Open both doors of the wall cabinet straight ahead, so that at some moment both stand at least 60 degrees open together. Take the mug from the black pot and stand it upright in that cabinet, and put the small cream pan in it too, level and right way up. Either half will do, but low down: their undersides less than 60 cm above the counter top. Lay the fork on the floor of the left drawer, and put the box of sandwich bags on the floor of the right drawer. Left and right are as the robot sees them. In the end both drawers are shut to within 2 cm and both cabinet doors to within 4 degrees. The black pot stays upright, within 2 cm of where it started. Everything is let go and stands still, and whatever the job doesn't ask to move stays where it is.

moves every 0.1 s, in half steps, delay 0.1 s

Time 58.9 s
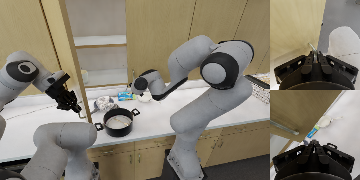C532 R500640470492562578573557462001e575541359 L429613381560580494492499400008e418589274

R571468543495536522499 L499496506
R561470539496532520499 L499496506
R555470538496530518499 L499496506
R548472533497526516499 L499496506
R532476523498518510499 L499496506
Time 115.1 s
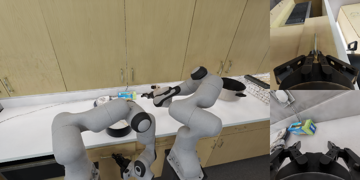C532 R521705540436558551577549541085e613607447 L456750407418512556496401514009e498625386

L518500406499496506491
L520500398501494506491
L516500415501494506491
L517500408501494506491e516524452
L518500406500494508491e517526448
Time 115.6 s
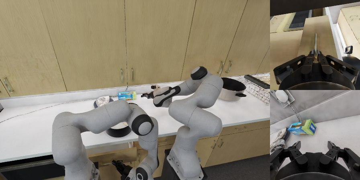C532 R521705540436558551577549541085e613607447 L459750395418513556495401515009e501625381

L517500412502494509491
L516500413502494509491
L515500421502494509491
L512500435502492509491
L510500443502492509491
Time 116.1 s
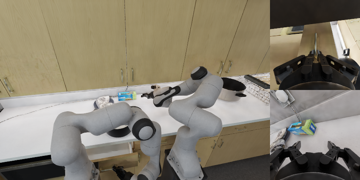C532 R521705540436558551577549541085e613607447 L461750384419514556494401516009e503625375

L509500449502492509491
L508500451504492509491
L509500449504492509491e507528467
L509500449504492509491e507526465
L509500447502492509491
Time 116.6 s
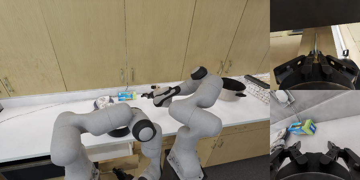C532 R521705540436558551577549541085e613607447 L462750381419514556494401516009e503626373

L509500447502492509491
L508500451502492509491
L507500457502492509491
L506500460502492509491
L505500464502492509491
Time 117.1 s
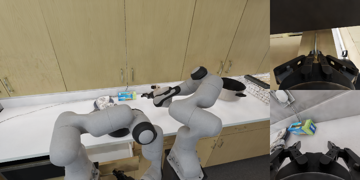C532 R521705540436558551577549541085e613607447 L462750378418513556494401515009e504626370

L505500466502492509491
L505500468502494509491
L503500474501494506491
L501500484
L499500496
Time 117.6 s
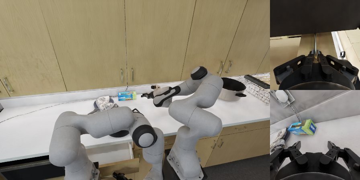C532 R521705540436558551577549541085e613607447 L463750373417510555497401513009e504629368

L499500504
L498500508
L498500510
L498500510
L496500509
L496500509
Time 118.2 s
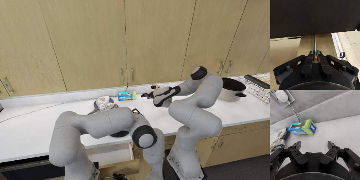C532 R521705540436558551577549541085e613607447 L463750372416509554498401514009e504629368

L498500508
L498500508
L498500508
L497500505
L497500505
L499500506
L498500502
L499500496
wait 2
L499500496500502500518
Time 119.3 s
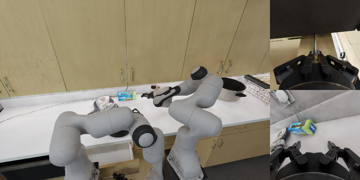C532 R521705540436558551577549541085e613607447 L463750372416509553498401514010e504629368

L499500496500502500518
L499500496500502500518
L503502496503502496509
L507502497503502495500
L509504498503502495500
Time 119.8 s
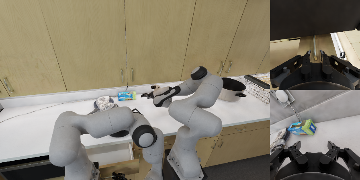C532 R521705540436558551577549541085e613607447 L462750372416509553500401516028e504629368

L509502498505502495500
L508502500505502495500
L508502500
L508500500
L508500500
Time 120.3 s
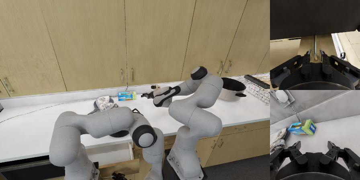C532 R522704540436558551577549541085e613607447 L462750372416510553498401515028e504629368

L529498488
L550494474
L558492467
L557486463
L524478464503498507500e508496463
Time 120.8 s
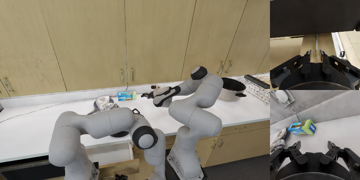C532 R522704540436558551577549541085e613607447 L469751369417512555495401514028e505629366

L489472465505494507500e507490469
L459454473509492508500
L442436484513492505500
L433400500518488500500
L430372512522484494500
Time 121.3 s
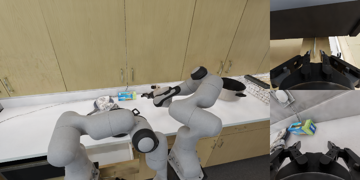C532 R522704540436558551577549541085e613607447 L468747363417510555495401510028e506626362

L437352528523478488500
L445344539522474482500
L453350558523472478500
L457360571523470476500
L461376590524466472500
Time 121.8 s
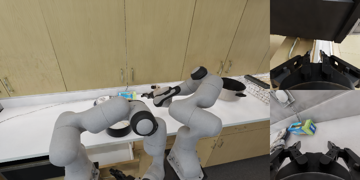C532 R522704540436558551577549541085e613607447 L461725369414508550487401493028e503606368

L460388602523462470500
L466400605522460466500
L472406604520462461500
L482410596517464459500
L491412590515468456500
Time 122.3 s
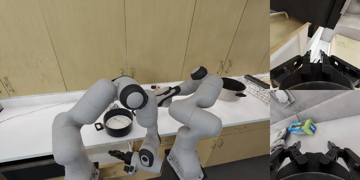C532 R522704540436558551577549541085e613607447 L458708389408520534471408474028e489579378

L499414582514472454500
L502416576510474453500
L506420571508476453500
L505422564504478452500
L506428559502478451500
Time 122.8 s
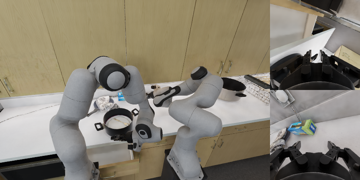C532 R522704540436558551577549541085e613607447 L462694406412543521452423458028e469558378

L505432552500476451500
L505440546498476451500
L507446544498476451500
L505454544496476450500
L505460544496476450500
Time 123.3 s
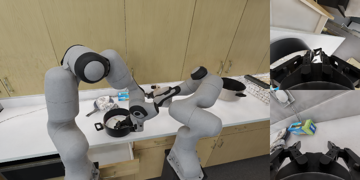C532 R522704540436558551577549541085e613607447 L467682419428568514437443447028e451546370

L505466544494476450500
L505472546494476450500
L506480548496478450500
L505486552496478450500
L503496554496476450500
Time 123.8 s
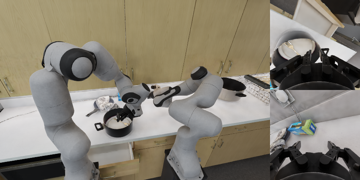C532 R522704540436558551577549541085e613607447 L471677431451587506431465437028e440542365

L502502558496476450500
L500518566498476453500
L499528571499476455500
L497530554499482467500
L496542548499484475500
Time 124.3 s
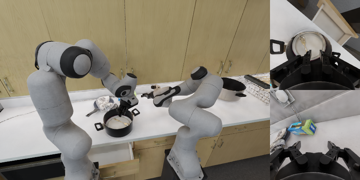C532 R522704540436558551577549541085e613607447 L474677444479598502434487426028e436541367

L499550543500486482500
L502554541499488485500
L500552539499490487500
L498544538498492489500
L496536536498494491500
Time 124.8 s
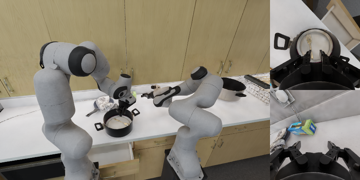C532 R522704540436558551577549541085e613607447 L474683451489599504439496421028e438543372

L497530534497494493500
L495528532499496494500
L496528530499496494500
L494528527499496496500
L494528527497496495500
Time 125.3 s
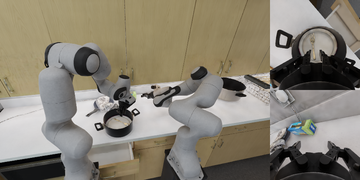C532 R522704540436558551577549541085e613607447 L474686454492600505442499419028e440544376

L495526525
L494522521
L494518517
L493516515
L493514513
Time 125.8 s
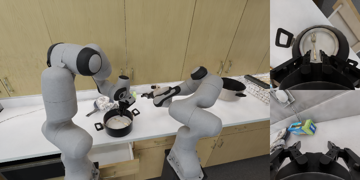C532 R522704540436558551577549541085e613607447 L474687456493600505443500418028e440545378

L493514513
L493514513
L496512509
L499508506
hold
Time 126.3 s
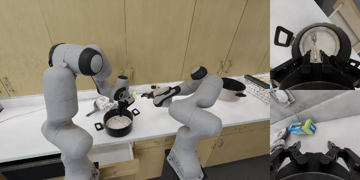C532 R522704540436558551577549541085e613607447 L473689458494600503443499418028e441546380

L502498498
L503496496
L503494496
L503494496
L503496496
L503496496
L501496496
L501496496
L501496496
L500518500502492500500
L499538504502486500500
L495562505500484500500
L493582505500486500500
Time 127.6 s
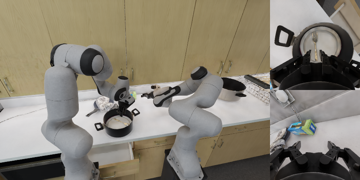C532 R522704540436558551577549541085e613607447 L474690459494600504445500417028e442547382

L493574505500490502500
L493572505500492502500
L494564507500494502500
L496556511
L498546512
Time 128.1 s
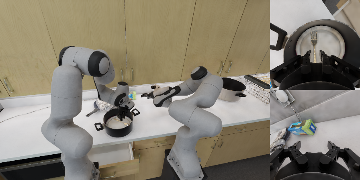C532 R522704540436558551577549541085e613607447 L473701458495600503447500415028e446552388

L497542514
L495538513
L496536511
L496532511
L496530509
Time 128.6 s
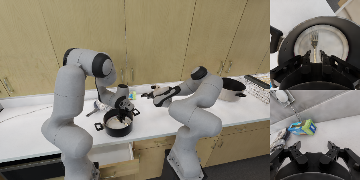C532 R522704540436558551577549541085e613607447 L473706458494600503447500415028e448554392

L496528511
L496528511
L496530511
L496526509
L496524509
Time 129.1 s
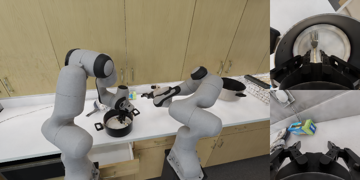C532 R522704540436558551577549541085e613607447 L473709458494600503447500415028e449556393

L496520509
L496516509
L496516509
L496516509
L496514507
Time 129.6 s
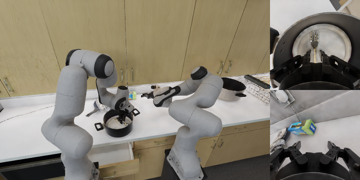C532 R522704540436558551577549541085e613607447 L473710458494600503447500415028e449556394

L497512505
L499506504
hold
hold
hold
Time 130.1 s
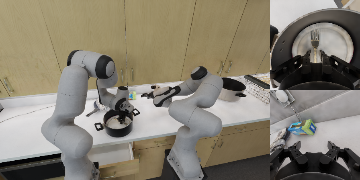C532 R522704540436558551577549541085e613607447 L473711459494600503449500414028e450558396

hold
L500498500
L500494500
L500494500
L500494500
L500494500500502500472
L498494500500502500472
L498496498500500500474
L499496496500500500488
L501496496500500500491
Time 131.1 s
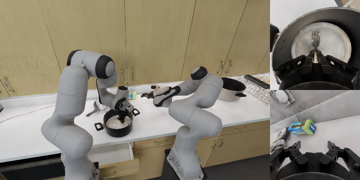C532 R522704540436558551577549541085e613607447 L472711460494600504449500414009e449557395

L501496496500500500491
L501496496500500500491
L501496496
L501496496
L501496496
L501496496
L501466496
L501438496
L499404496
L499378494
L498378489
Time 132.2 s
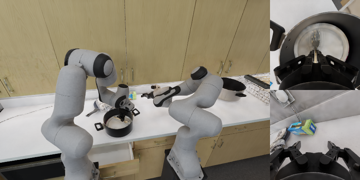C532 R522704540436558551577549541085e613607447 L473705461494600504449500414009e448555392

L495390485
L494428480
L494462480
L494488480
L495500485
